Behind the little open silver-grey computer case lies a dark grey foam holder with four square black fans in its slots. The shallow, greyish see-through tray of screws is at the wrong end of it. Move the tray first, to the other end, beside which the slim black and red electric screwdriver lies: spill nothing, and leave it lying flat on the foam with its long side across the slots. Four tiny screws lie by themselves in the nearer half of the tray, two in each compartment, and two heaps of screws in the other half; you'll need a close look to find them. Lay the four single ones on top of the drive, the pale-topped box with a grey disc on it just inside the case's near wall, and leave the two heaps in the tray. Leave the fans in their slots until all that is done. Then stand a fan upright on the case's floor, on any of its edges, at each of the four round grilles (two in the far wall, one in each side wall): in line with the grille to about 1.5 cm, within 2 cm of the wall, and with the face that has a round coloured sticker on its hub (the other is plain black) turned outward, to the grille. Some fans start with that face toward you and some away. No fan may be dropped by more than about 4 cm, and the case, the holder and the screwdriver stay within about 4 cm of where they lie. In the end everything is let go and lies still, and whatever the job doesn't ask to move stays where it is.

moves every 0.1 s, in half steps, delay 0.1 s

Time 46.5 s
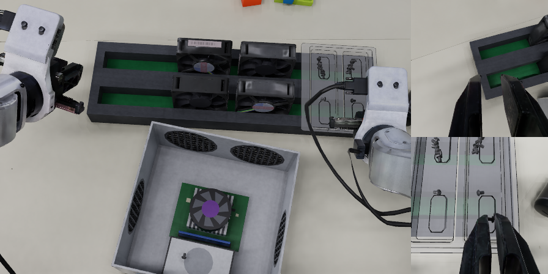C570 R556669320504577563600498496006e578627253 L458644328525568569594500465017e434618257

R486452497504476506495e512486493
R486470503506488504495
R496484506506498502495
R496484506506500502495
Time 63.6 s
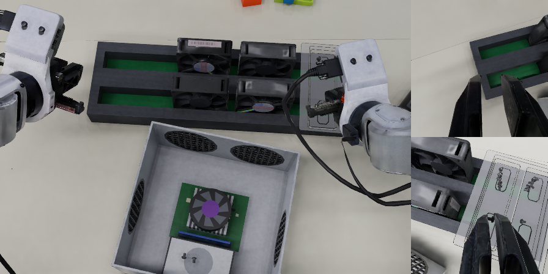C570 R542659323480574564596502528006e576623258 L458644328525568569594500465017e434618257

R497500470500454498495
R496500468500454498495
R497496470502456498495
R488496467500456496495
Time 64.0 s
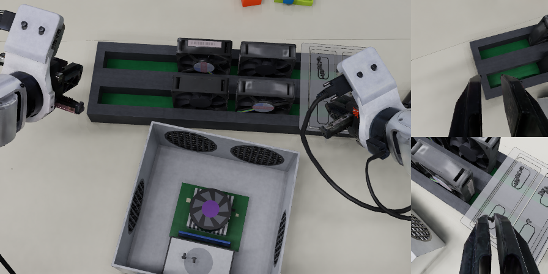C570 R541657318462574556584503553006e580619255 L458644328525568569594500465017e434618257

R482496461500454494495
R472496453498454492495
R465496446496456490495
R457498440493458488495
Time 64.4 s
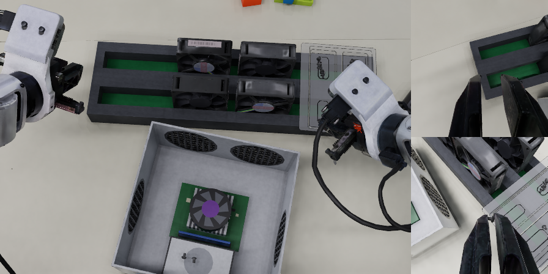C570 R536655312449575543566502575006e582615254 L458644328525568569594500465017e434618257

R457500436493458486495
R457502432493458486495
R457504432493460486495
R476506453493474488495
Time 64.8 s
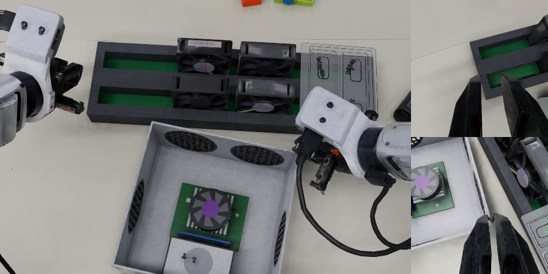C570 R527652301444578527544501590006e582612255 L458644328525568569594500465017e434618257

R474510453493480488495
R467510448495478488495e485512519
R459510440495476488495e479514523
R459508440495478488495
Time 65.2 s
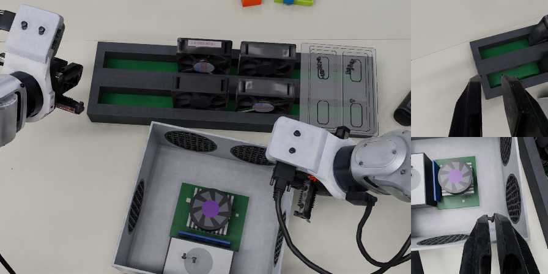C570 R520653292445582515528501596006e579612259 L458644328525568569594500465017e434618257

R459510438495482486495
R455512434495482486495
R476510455498490490495
R478514457497490488495
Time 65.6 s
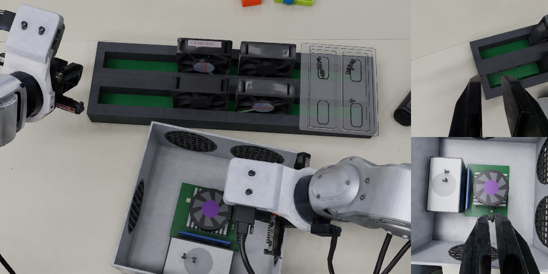C570 R511653281448585507515501599006e573614265 L458644328525568569594500465017e434618257

R470518451497488488495e463488528
R457522438495484486495e452480534
R470544451493490486495
R476556461489492488495
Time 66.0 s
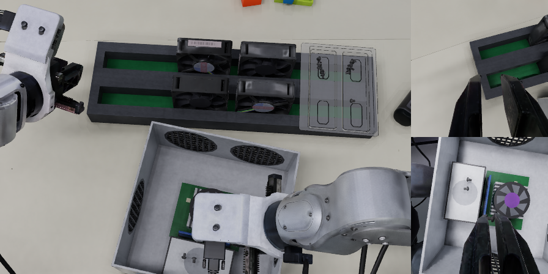C570 R504655273453588504505498600006e566613270 L458644328525568569594500465017e434618257

R487554481495496488495
R489546488498498490495e478506509
R494536492498498492495e486500507
R498532496
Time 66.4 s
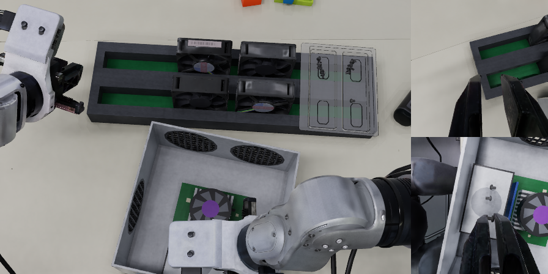C570 R500662268457590499500501600006e560616272 L458644328525568569594500465017e434618257

R500530498
R500528500
R500526500
R500524498
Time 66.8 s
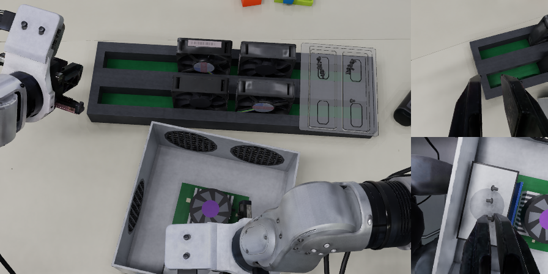C570 R499666269458591499500501600006e559617272 L458644328525568569594500465017e434618257

R502524498500500496495
R502520498
R502516498
R504512498
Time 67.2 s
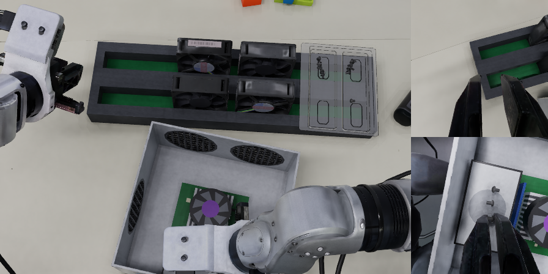C570 R499668269459591499499500600006e559618272 L458644328525568569594500465017e434618257

R502510498
R502508498
R504508498
R504506498
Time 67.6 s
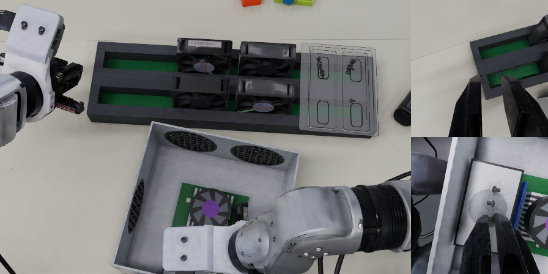C570 R499669268459591499499501600006e558619272 L458644328525568569594500465017e434618257

R502504500
hold
hold
hold
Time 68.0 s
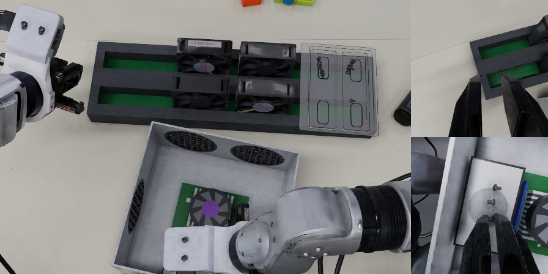C570 R499669268460591499500501600006e558619272 L458644328525568569594500465017e434618257

hold
R500500498500500500514
R500500498500500500511
R500500498500500500507
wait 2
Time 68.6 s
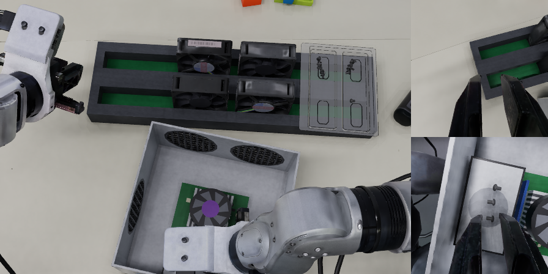C570 R499669268460591499500501600016e559619272 L458644328525568569594500465017e434618257

hold
R502490498
R506482498
R516446509
R523416521
R538424532500506506500
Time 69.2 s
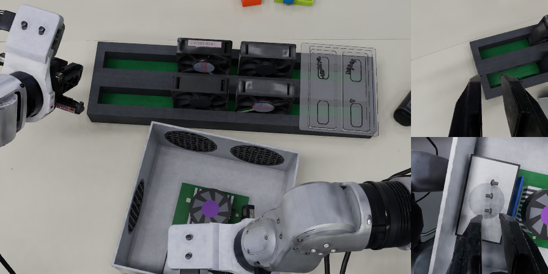C570 R502664270460592500500500600016e561616272 L458644328525568569594500465017e434618257

R548450538498510510500
R552464550501514512500e568470461
R551472558507514512500e564474455
R551480560507516516500
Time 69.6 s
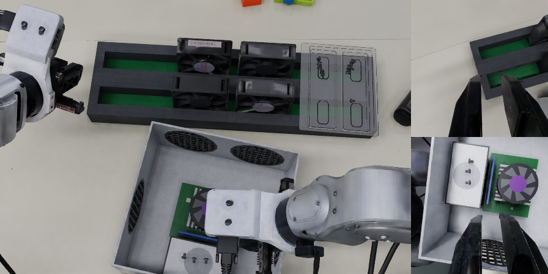C570 R511655276457590501508503600016e571609267 L458644328525568569594500465017e434618257

R553488558505516516500
R534488544507510512500
R532488548508512510500
R545490554507518512500
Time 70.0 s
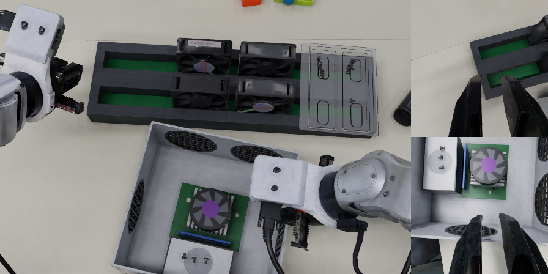C570 R519654283450587505516503599016e579607259 L458644328525568569594500465017e434618257

R561492567507524512500
R540490550506516510500
R540490550508518510500
R551494556508526510500
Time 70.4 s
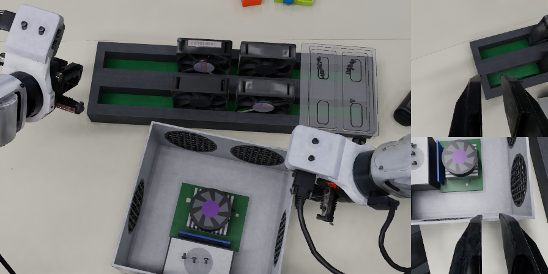C570 R527654291446583512527503596016e583606254 L458644328525568569594500465017e434618257

R557494561508528510500
R555494563510532510500
R561496567510538510500
R544494550508530506500
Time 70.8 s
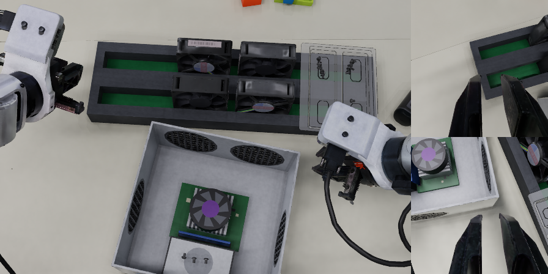C570 R536655299445580523542503591016e585607250 L458644328525568569594500465017e434618257

R545492552508532508500
R553494556510538508500
R561500565510546510500
R557498563510546510500
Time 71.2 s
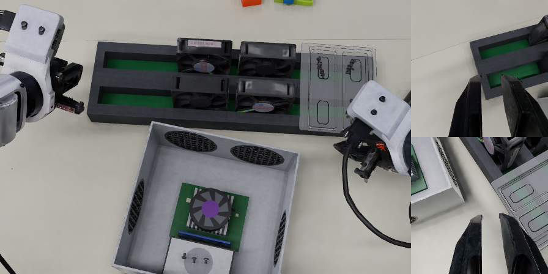C570 R544657307448578536560502580016e585609249 L458644328525568569594500465017e434618257

R545500558508548506500
R534504550506548504500
R524510543502548502500
R522512537500548500500
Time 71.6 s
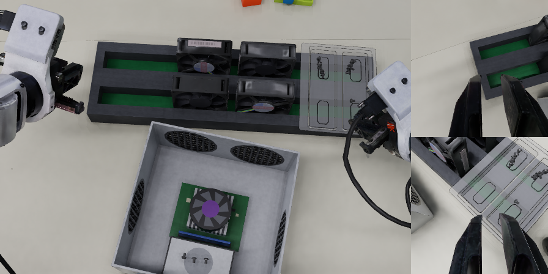C570 R550659316458575552579502561016e585612250 L458644328525568569594500465017e434618257

R515504525500532500500
R515502521500530500500e492522508
R513504521502530498500e490524508
R513502523502530498500
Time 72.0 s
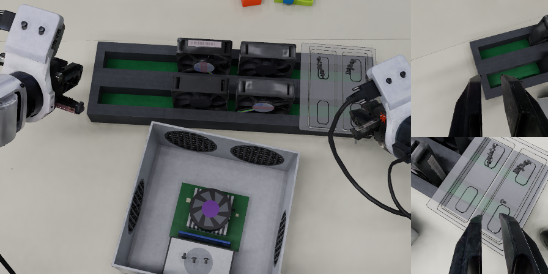C570 R552663319470576558590502543016e583615252 L458644328525568569594500465017e434618257

R513494519502520498500
R513496515502518500500
R511496517502520500500
R507496520504524500500
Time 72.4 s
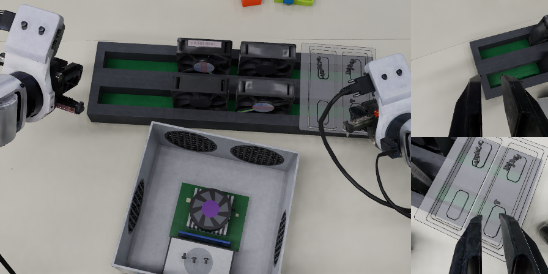C570 R553665321479577560595501532016e581618254 L458644328525568569594500465017e434618257

R509500520502524500500
R509496518502518502500
R509492514502512502500
R506486510504506500500
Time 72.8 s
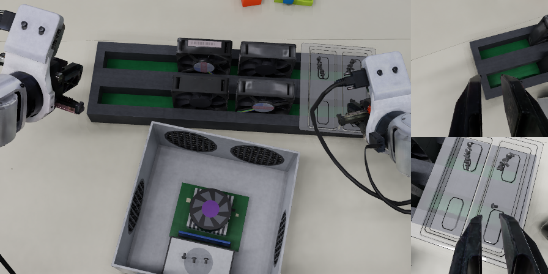C570 R553667323486578562598501521016e580621256 L458644328525568569594500465017e434618257

R504486510
R502486510
R502486510
R504488508
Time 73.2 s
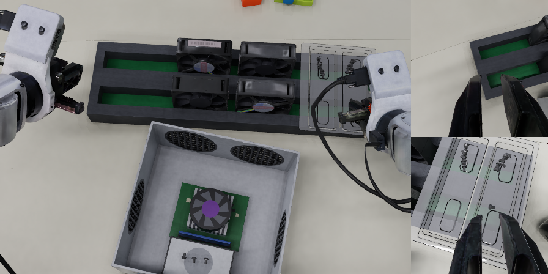C570 R553666323487577562598501520016e579621256 L458644328525568569594500465017e434618257

R504492506
R504494504
R502496502
hold
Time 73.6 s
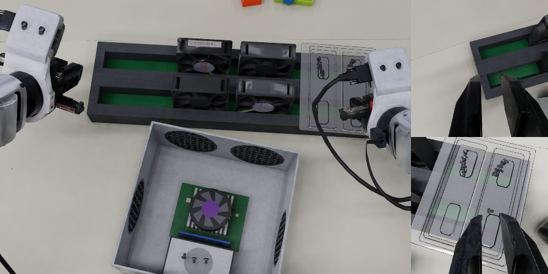C570 R553665324487576563598501519016e579620256 L458644328525568569594500465017e434618257

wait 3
R498512504
R498520508
R501524512
R500526508
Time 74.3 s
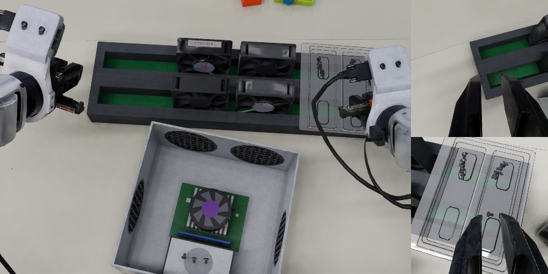C570 R553666325487576564598501519016e579621256 L458644328525568569594500465017e434618257

R500518504
R500516502
R498518502
R498522502
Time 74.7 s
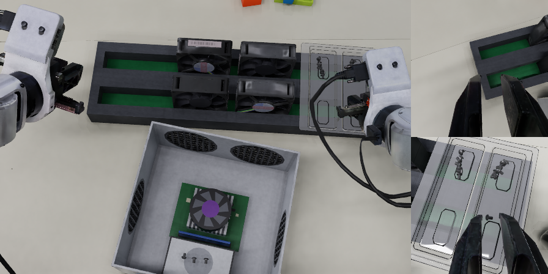C570 R554669326487576564598501518016e578622257 L458644328525568569594500465017e434618257

R500524500
R500518498
R500514496
R498512494
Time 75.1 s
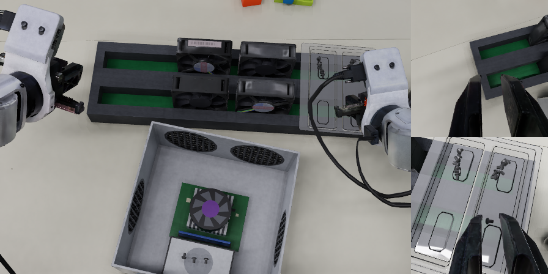C570 R554670327487576564598501518016e577623258 L458644328525568569594500465017e434618257

R498512494
R498512494
R498512494
R500508496
R500504498
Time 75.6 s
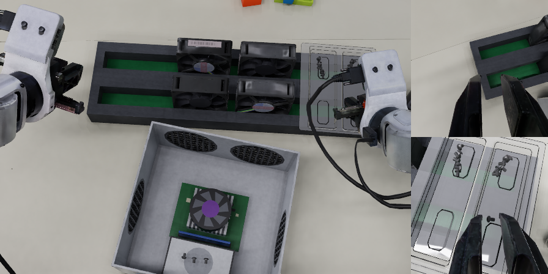C570 R553671327487576564598501519016e577623258 L458644328525568569594500465017e434618257

hold
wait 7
R500502500500500500484
R500502498500498500484
R504502498500500500495
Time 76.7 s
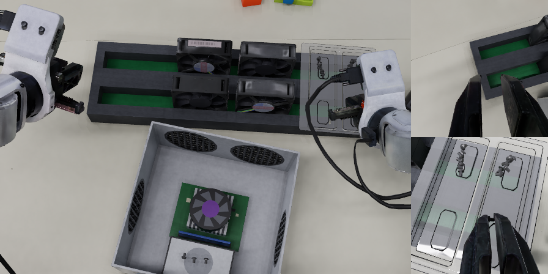C570 R553672327486576564598502520006e577624258 L458644328525568569594500465017e434618257

R504502498500500500495
R502502498500500498495
R502498498
R502494500
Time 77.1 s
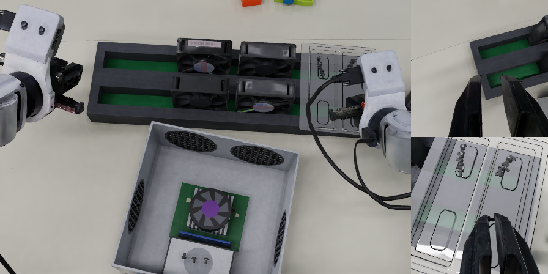C570 R553672327486576564598502520006e577623257 L458644328525568569594500465017e434618257

R500476498498496500495
R500460496500492502495
R494444494502480504495
R486434495504470506495
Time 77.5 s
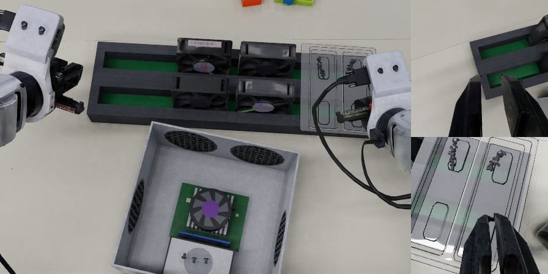C570 R555669325487578562598499522006e578621257 L458644328525568569594500465017e434618257

R488450499504478504495
R490474500504488504495
R488486505502496504495
R492486506
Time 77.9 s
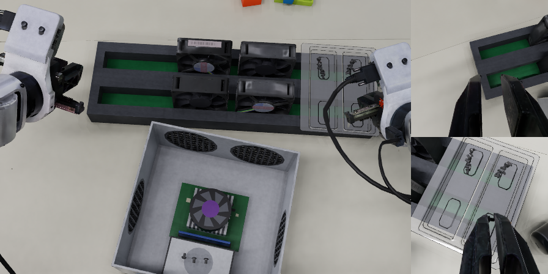C570 R554664324479577560595501532006e580617256 L458644328525568569594500465017e434618257

R494488508
R492486508504498504495
R492488508
R494490506
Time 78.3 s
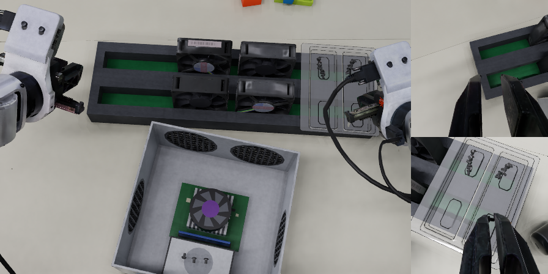C570 R554663324478577560594501533006e580617256 L458644328525568569594500465017e434618257

R498494504
R498496502
hold
hold
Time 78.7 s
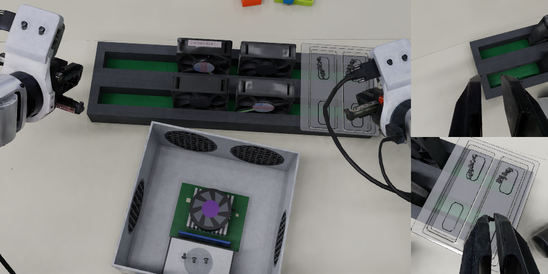C570 R554662325478576560594501533006e580617256 L458644328525568569594500465017e434618257

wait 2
R500498496502496500495
R498494490502490500495
R497488478502476500495
R496488468502466500495
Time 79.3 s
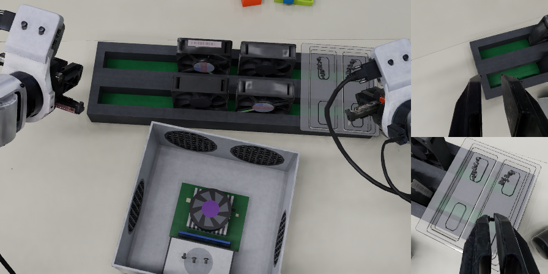C570 R553661324474575561593502537006e581616255 L458644328525568569594500465017e434618257

R494490460502458498495
R490492454500454498495
R482490451500452498495
R475492445498452496495
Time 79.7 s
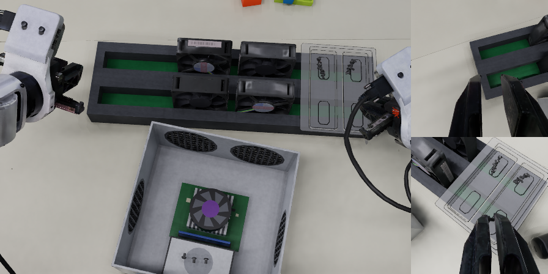C570 R552657318460574554581502558006e584612251 L458644328525568569594500465017e434618257

R461496440496452494495
R451500434494454490495
R445498435494456490495
R445498433491456488495
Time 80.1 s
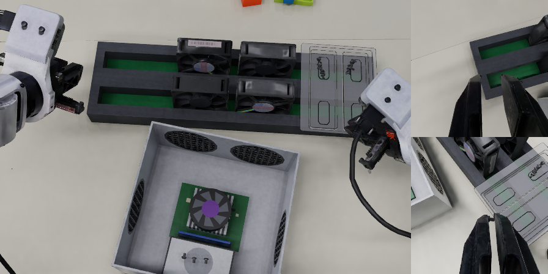C570 R545654309448575540561501579006e586609249 L458644328525568569594500465017e434618257

R466504452494472490495
R466506452494474490495
R459506444492470490495
R464506450494472490495
